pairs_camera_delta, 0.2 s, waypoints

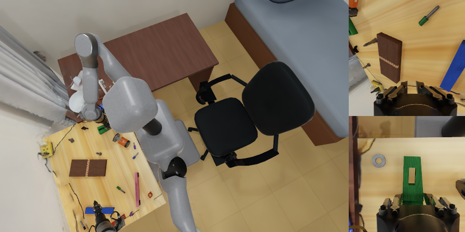R -463 68 1229, 0 31 95, 48 83 -27, 45. L -444 491 952, -57 -18 80, 10 95 29, 18. Camera 1188, 0 -31 -95

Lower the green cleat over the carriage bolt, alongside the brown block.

R: rotation rx=+0.1 ry=-0.6 rz=+0.1 grip=-45 | L: position x=+0 y=+0 z=+0 rotation rx=+0.0 ry=+0.0 rz=+0.1 grip=-1
